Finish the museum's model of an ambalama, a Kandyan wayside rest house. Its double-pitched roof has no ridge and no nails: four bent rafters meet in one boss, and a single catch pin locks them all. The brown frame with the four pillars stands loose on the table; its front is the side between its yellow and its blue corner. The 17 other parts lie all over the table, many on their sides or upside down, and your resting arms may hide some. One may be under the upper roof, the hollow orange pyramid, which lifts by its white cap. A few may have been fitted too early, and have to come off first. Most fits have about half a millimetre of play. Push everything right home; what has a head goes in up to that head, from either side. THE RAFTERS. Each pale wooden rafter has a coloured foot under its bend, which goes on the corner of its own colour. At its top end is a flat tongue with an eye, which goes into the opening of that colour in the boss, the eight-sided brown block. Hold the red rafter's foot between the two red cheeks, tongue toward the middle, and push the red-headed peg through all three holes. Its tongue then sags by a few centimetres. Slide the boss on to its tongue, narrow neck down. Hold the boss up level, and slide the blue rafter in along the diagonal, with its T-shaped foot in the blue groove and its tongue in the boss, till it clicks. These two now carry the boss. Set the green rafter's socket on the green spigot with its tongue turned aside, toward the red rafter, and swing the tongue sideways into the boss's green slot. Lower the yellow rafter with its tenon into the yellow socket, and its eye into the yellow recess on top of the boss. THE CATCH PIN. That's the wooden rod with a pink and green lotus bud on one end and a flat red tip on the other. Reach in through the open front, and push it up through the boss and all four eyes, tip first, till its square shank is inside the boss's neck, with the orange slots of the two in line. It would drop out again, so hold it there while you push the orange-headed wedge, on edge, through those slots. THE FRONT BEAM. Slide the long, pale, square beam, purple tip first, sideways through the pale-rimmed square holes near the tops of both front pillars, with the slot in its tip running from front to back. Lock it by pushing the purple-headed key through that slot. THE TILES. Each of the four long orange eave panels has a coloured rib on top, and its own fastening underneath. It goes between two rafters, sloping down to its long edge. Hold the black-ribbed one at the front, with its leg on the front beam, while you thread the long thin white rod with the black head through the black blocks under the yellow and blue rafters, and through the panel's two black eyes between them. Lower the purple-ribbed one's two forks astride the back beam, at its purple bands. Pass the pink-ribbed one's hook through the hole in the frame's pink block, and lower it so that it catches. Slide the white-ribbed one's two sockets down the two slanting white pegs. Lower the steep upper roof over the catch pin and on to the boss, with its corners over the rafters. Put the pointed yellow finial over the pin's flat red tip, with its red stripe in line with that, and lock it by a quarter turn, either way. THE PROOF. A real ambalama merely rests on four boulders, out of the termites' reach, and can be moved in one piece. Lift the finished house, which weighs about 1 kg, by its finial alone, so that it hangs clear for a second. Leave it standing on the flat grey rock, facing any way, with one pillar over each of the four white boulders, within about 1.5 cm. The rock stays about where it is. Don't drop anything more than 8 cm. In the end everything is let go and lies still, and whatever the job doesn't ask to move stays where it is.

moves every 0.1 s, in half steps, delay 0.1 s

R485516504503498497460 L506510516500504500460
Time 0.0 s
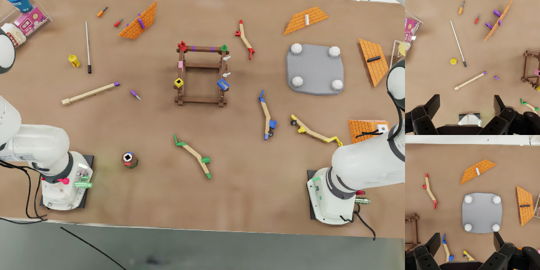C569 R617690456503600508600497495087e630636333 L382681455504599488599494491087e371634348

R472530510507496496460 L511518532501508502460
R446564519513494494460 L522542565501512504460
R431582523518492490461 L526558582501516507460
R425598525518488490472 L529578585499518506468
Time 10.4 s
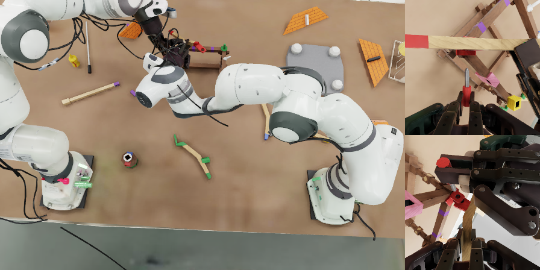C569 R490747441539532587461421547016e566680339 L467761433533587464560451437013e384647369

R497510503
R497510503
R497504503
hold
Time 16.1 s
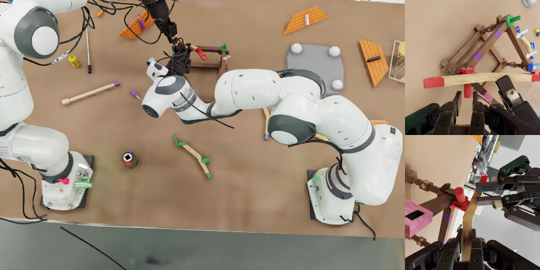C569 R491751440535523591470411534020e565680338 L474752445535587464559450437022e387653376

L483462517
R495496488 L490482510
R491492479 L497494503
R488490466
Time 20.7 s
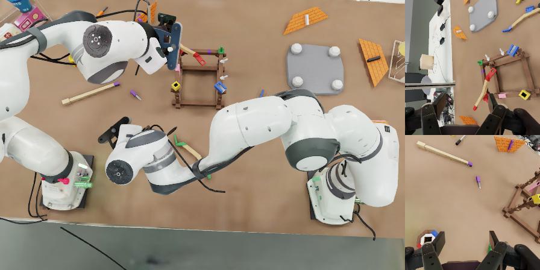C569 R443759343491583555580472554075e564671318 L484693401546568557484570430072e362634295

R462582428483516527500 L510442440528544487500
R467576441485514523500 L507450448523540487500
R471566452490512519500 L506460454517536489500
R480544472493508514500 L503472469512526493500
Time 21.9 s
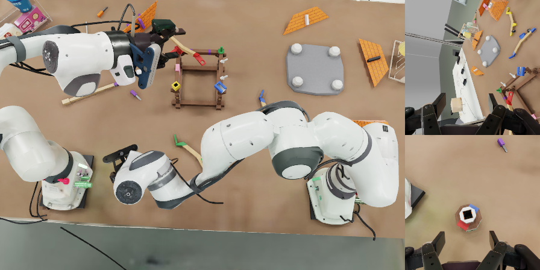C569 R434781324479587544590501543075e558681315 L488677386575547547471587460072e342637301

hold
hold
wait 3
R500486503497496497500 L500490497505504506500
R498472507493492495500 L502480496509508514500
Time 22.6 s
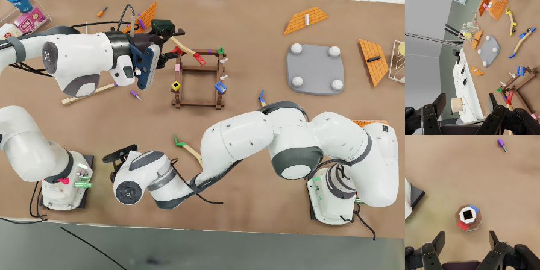C569 R434781324479587544590500543075e558681316 L487677385575547547470587461072e341637301

R499460514482484491500 L506464492514514527500
R501460517476478486500 L511454491522520536500
R501484517476478486500 L512458490525520539500
R499508511479480487500 L512472493527518540500
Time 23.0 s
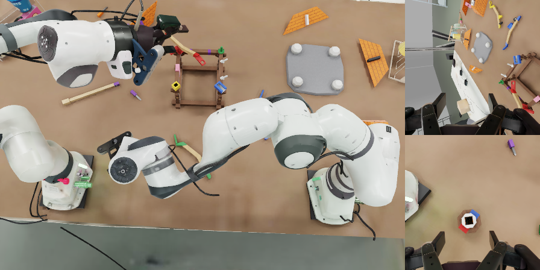C569 R433774328480593531584500554075e560679322 L488669384570555546448583479072e340638302

R496522501484486490500 L514490491529514538500
R495516504489490493500 L514496491530512537500
R500504500495496497500 L512510493533508537500
R502500496 L512520493536506535500
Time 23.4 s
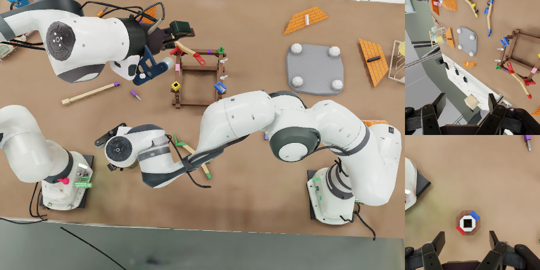C569 R433777329484597520579500562075e559683326 L490667382558562553425567504072e343636303

L512528493533504527500
L511530494527504524500
L507524499520502518500
L506516498513500510500
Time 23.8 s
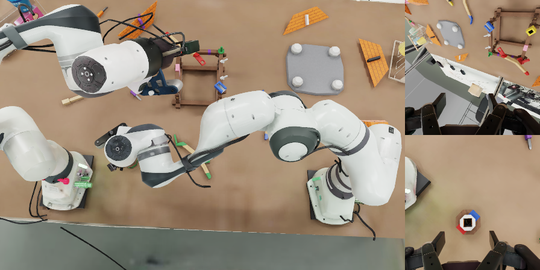C569 R433777329484597520579500562075e559683326 L492673380548560565414547520072e349635299

L503506500507500505500
hold
hold
hold
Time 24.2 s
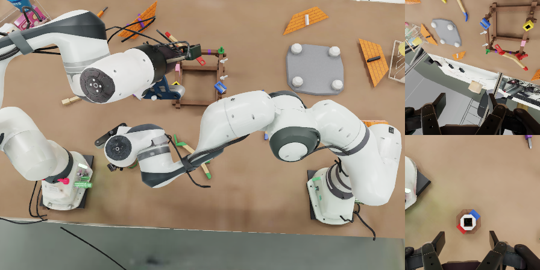C569 R433777329484597519579501562075e559684326 L493675380546558567413543522072e351635298

R494528505
R490558510
R487560513
R486548511
R489538512
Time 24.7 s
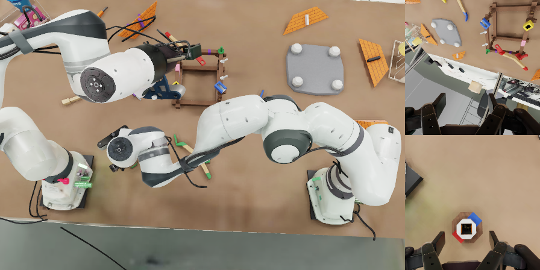C569 R432787331485597518579501562075e557690326 L493674380546558567412543522072e351635298

R492538509
R491530508
R494506505503498503460
R497496503501500502460
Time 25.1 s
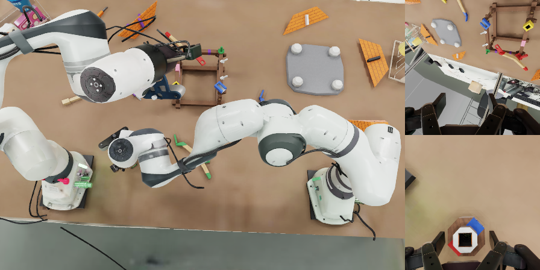C569 R430794332485597518579501562075e555695326 L493674380546558567412543522072e351635298

R500500500501500502460
R501500502500500500460
R501500502500500500460
R500500500500500500460
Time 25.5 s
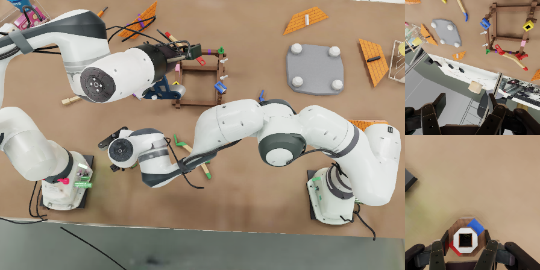C569 R430793332484597519579501562057e555695326 L493674380546558567412543522072e351635298

R500500500502500499460
hold
hold
hold
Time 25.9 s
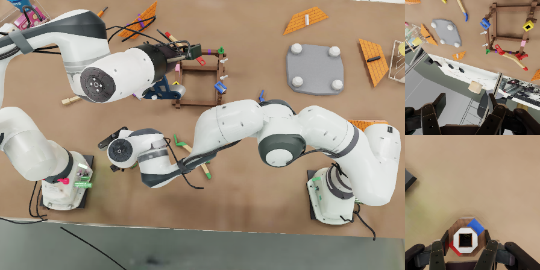C569 R430793332485597519579500562057e555695326 L493674380546558567412543522072e351635298

hold
R500490500
R500480500
R500460500
R504448499
R504438499
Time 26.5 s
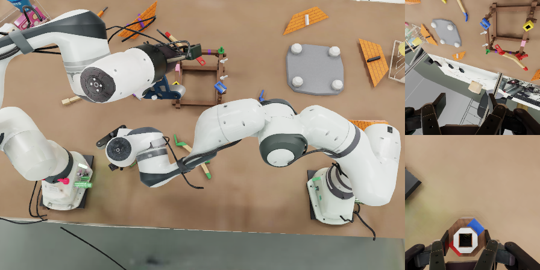C569 R429788332484597520579501562057e556693325 L493674380546558567412543522072e351635298

R504436499
R504462499
R505490496
R503508497
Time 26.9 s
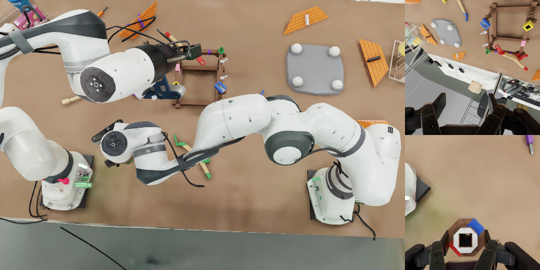C569 R430778332484597520579500562057e557688325 L493674380546558567412543522072e351635298

hold
R500496503
hold
hold
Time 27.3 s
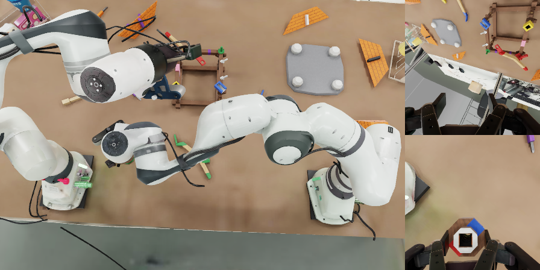C569 R430778332484597519579500562057e557688325 L493674380546558567412543522072e351635298

hold
L505504506
L509510511
L515516521
L519518526
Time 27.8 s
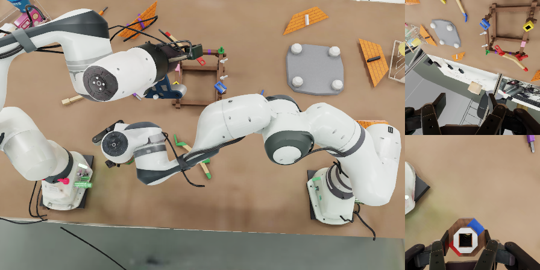C569 R430779332484597519579500562057e557688325 L494676381545559567412542522072e352635299

L517514520
L513508513
L504500505
hold
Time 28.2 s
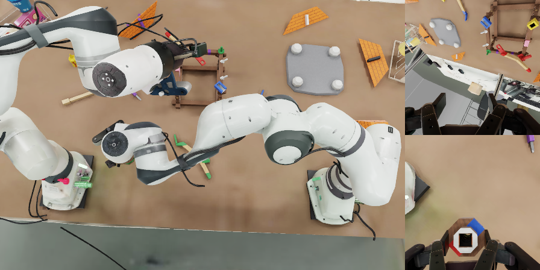C569 R430779332484597519579500562057e557688326 L496679385545559567412543522072e356633301

R507488502
R512476505499500498490
R536462519495504491490
R554462528493508485490
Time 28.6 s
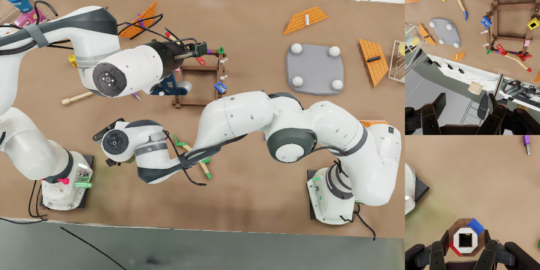C569 R432775334486597519579500561057e559685327 L497679385546559567412543522072e356633301

R581484539491510479490
R598506541490510475490
R612522542487510472490
R613516539486512473490
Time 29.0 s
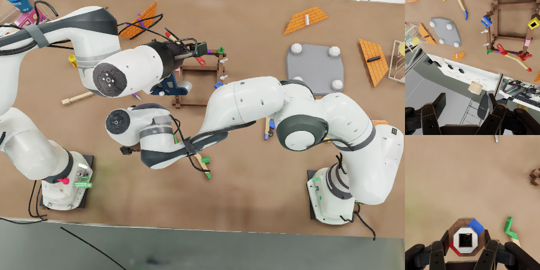C569 R450773342504599514583489555057e564677332 L497679385546559567412543522072e356633301

R618510530486512473490
R620508526486512473490
R622504519484512474490
R621502515484512474490
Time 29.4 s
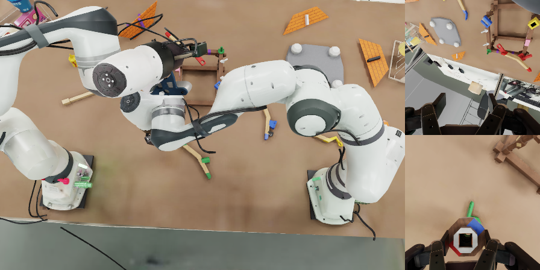C569 R473775349523597504584478549057e570671339 L497679385546558567412543522072e356633301

R623496511484512474490
R622494503483512473490
R620488497481512474490
R620486495481512477490
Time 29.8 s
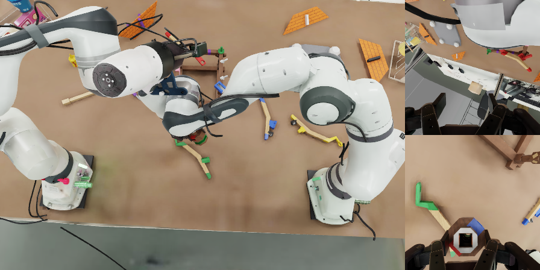C569 R503775352544589489583464544057e579663344 L497679385546558567412543522072e356633301

R619482487481512477490
R621478483480514475490
R616474477480514475490
R615472476478514477490
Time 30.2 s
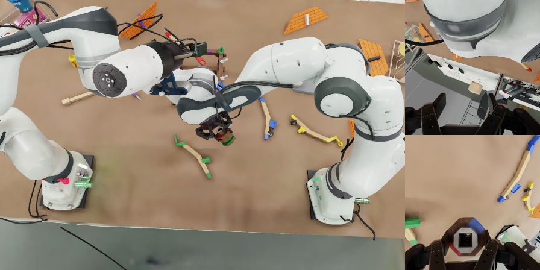C569 R526771350557578474579456542057e587658346 L497679385546558567412543522072e356633301

R610466470478514479490
R601464466478516479490
R564460468474522485490
R533458471472528492490
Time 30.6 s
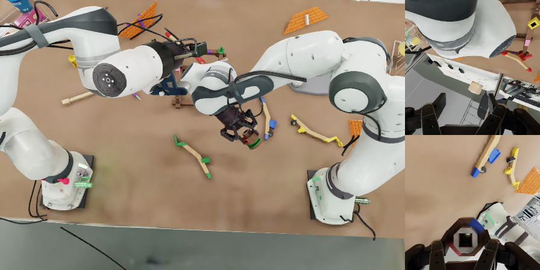C569 R550764345566561457575448541057e595652346 L497679385546558567412543522072e356633301

R483454483470536501490
R453450487469540507490
R420444501469542515490
R411442508468542518490
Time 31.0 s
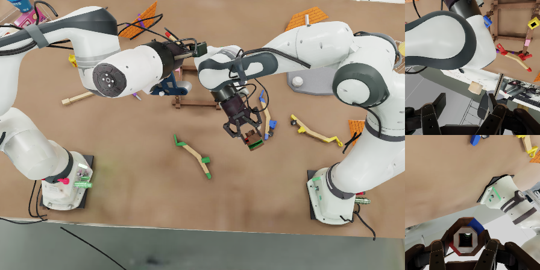C569 R548753340549547427585457529057e600652351 L497679385546558567412543522072e356633301

R407434525470542520490
R407430532470540520490
R408424545472540523490
R414422553472538526490
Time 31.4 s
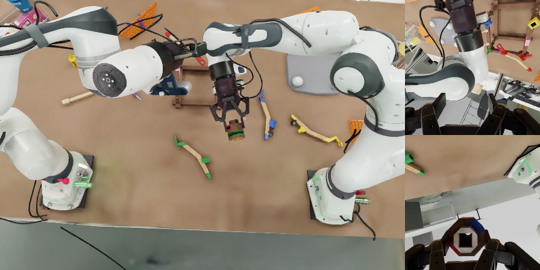C569 R530740345517534408596475509057e603656358 L497679385546558567412543522072e356633301

R423418563475536526490
R427418568476534527490
R434418575479532528490
R443414578482530528490
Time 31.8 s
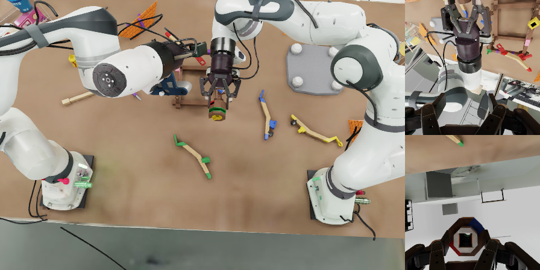C569 R516725357490520402599491488057e607659363 L497679385546558567412543522072e356633301

R453414585483528530490
R459412586484528531490
R469414588484526531490
R474412588487524531490
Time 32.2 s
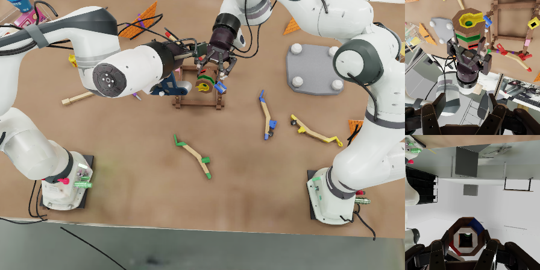C569 R505705376464501407593511465057e611663368 L497679385546558567412543522072e356633301

R482422579492520528490
R489432569493518524490
R493452548494514518490
R494466534495510512490
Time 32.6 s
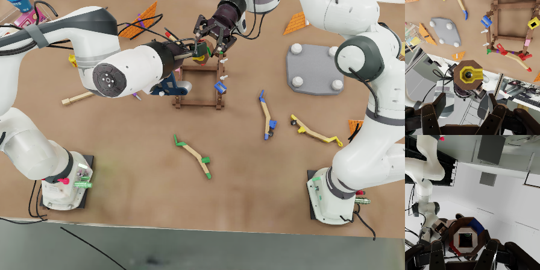C569 R503689391452488413584525451057e614666372 L497679385546558567412543522072e356633301

R494486518498504507490
R495494509
R497498505
R497500503
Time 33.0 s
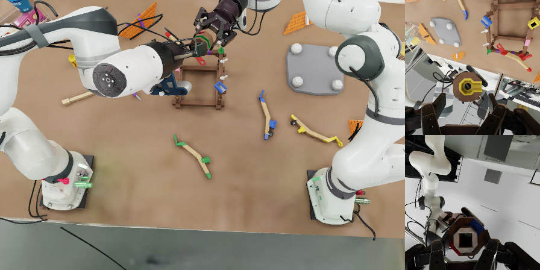C569 R502687394451485414581527448057e615667372 L497679385546558567412543522072e356633301

R498498504
R498500504
R498500504
R498500504
R498498504
R498498504
R498498504
R498500504
R498500504
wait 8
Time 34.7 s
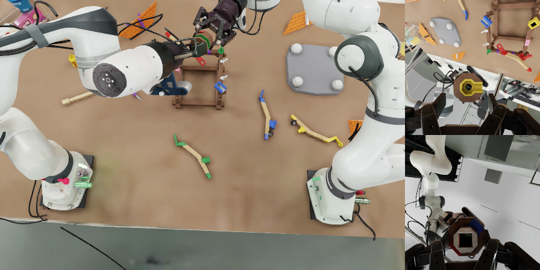C569 R502686394451485414581528448057e615668373 L497679385546558567412543522072e357633301

L510514512500498497500
L519526523
L518522519
L516514516
L513508513502498499500
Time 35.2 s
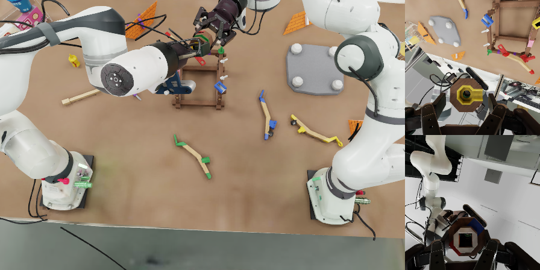C569 R502687394451485414581528448057e615668373 L499683389546558567413544522072e361632302

L513516515
L516514516
L510506512
L510508510
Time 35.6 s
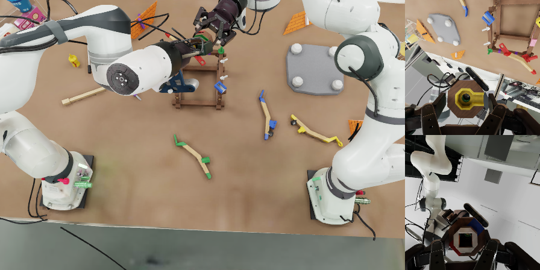C569 R502687394451485414581528448057e615668373 L501685391545557568413544521072e364632303

L510508510
L509504508
L509504508
L509506508
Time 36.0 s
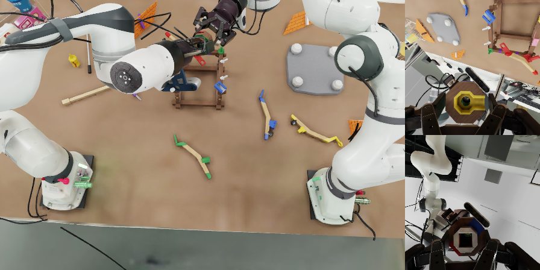C569 R502687394451485414581528448057e615668373 L502687393545557568413544521072e366631305

L506506508
L505502503499500498460
L503500500500500500460
L503500500500500500460
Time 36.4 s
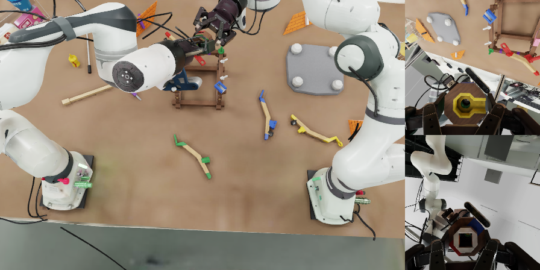C569 R502687394451485414581528448057e615668373 L503687394546557568413545521064e367631306

L501500502500500500460
L501500502500500500460
L501500502500500500460
L501500502500500500460
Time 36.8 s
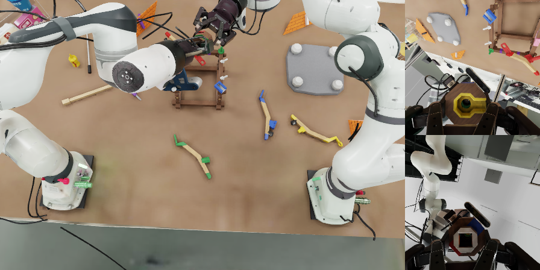C569 R502687394451485414581528448057e615668373 L503687394546557568413544521056e367631306

hold
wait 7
R499500498500500500514
R499500498500500500514
R499500498500500500514
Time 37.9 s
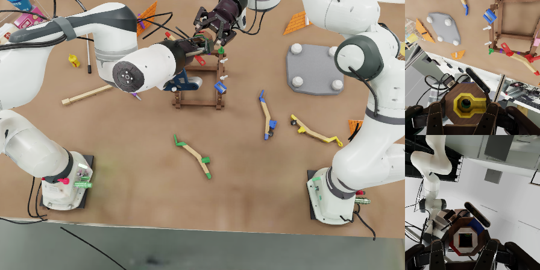C569 R502687395451485414581528448057e615668373 L503687394546557568413545521056e367631306

R500500500500500500508
hold
hold
hold
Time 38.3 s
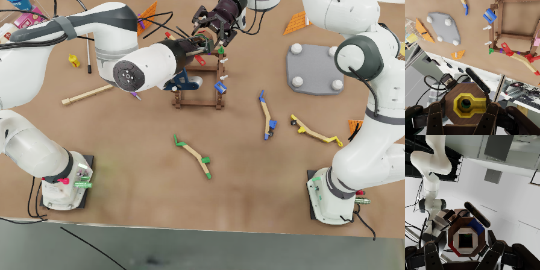C569 R502686394451485414581528448071e615668373 L503687394546557568413544521056e367631306

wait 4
R511504520
R520506538
R535510559
R539512564
R532510554
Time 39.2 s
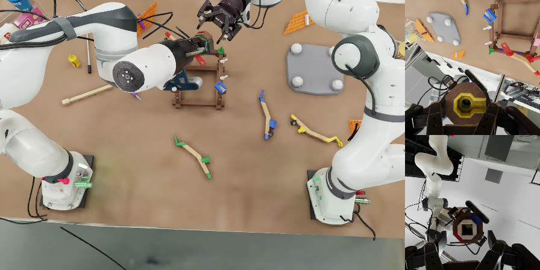C569 R507688403450484415581527448071e615673376 L503687394546557568413545521056e367631306

R524508545
R511504522
R502502506
R496502495
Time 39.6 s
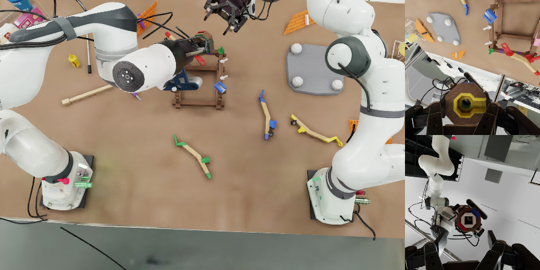C569 R511689411450484415581528448071e615680380 L503687394546557568413545521056e367631306

hold
hold
hold
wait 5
R512518495506500492465
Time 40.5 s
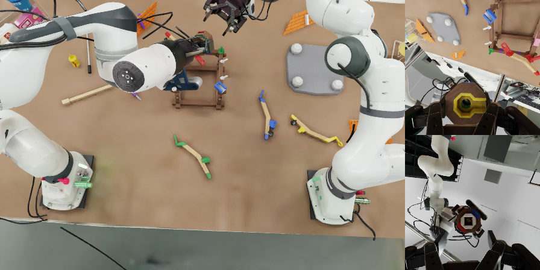C569 R511689410451484414581528448071e615680380 L503687394546557568413544521056e367631306

R525536492511502485465
R548566486525502474468
R563592479533502465479
R569604474540498464489
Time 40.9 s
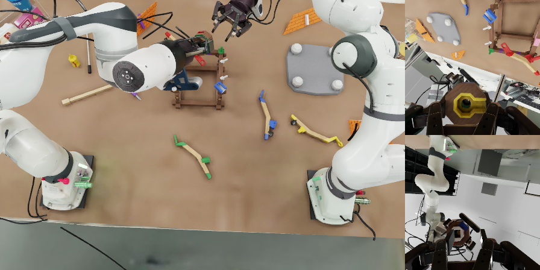C569 R516697409449499414584523450047e617674377 L503687394546557568413544521056e367631306

R567604471540496467500
R567608474543494470500
R568606475545492473500
R569606474547486475500 L504506502492494499490
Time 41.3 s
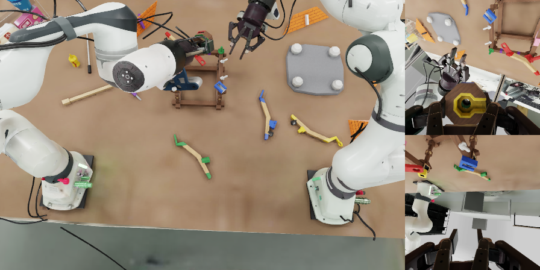C569 R531719405456538418590515458036e620659367 L503687394546557568413544521056e367631306

R567606474548482476500 L508510504485490497490
R566608477546480480500 L520522509472480497490
R569608477544478482500 L527534514461472496490
R572608477543474486500 L533546515456468500490
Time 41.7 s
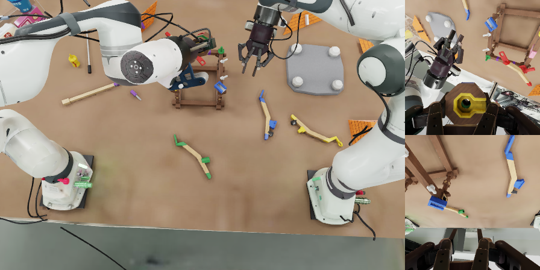C569 R546741401475570434596511475036e619647353 L504690395541564565413548508056e369630309

R570608478541470487500 L533550515456470503490
R572606477538468490500 L530562514455470506490
R570604478536466491500 L531570513455470506490
R560590482530470496500 L531584516455472508490
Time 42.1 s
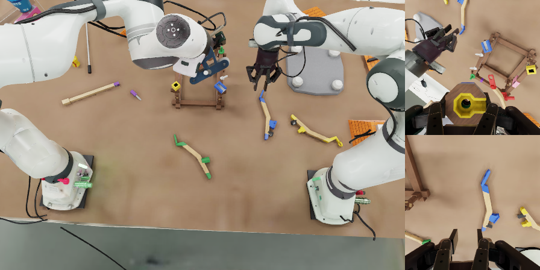C569 R561764397496589455600505500036e619640341 L509702397526584548415543471056e381630323

R551578484526472497500 L531590516455474511490
R536554491516480497500 L531598519456476513490
R525538492512488498500 L531604519459476513490
R509516498504494499500 L521600519465480511490
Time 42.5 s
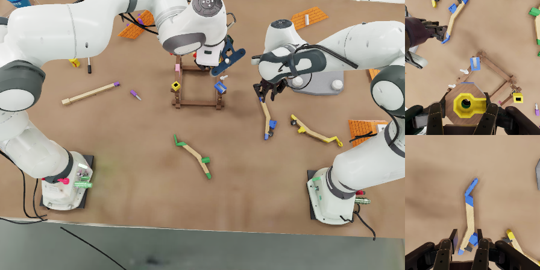C569 R573781394506596473598500522036e619638336 L515725400510598518422519440056e398638342

R504506499 L513592523472486510490
L499564524482490507490
L493548524488494505490
L491526520
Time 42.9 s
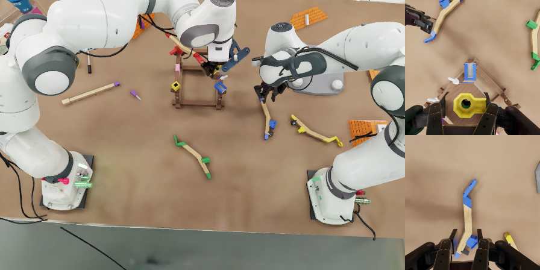C569 R574782393507596475597499524036e619638336 L517743404503600500427502431056e408647354

L493518516
L499508508
L501504504
L501502504
